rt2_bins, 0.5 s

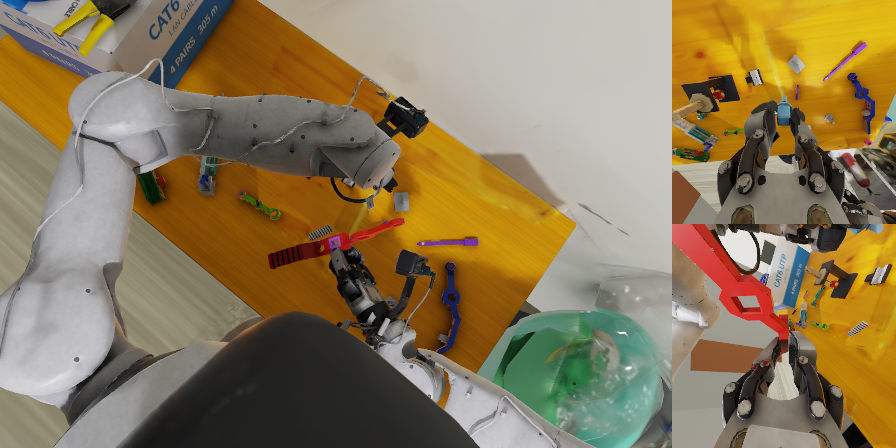R 299 109 263, 38 91 -16, 34 -30 -89, 12. L 469 147 221, 29 -5 -96, -9 -100 3, 16. Camera 182 20 1039, 19 16 -97, 63 -78 0

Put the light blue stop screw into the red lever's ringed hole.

0 135 115 142 123 74 179 255 128 128 128 128 128 128 254
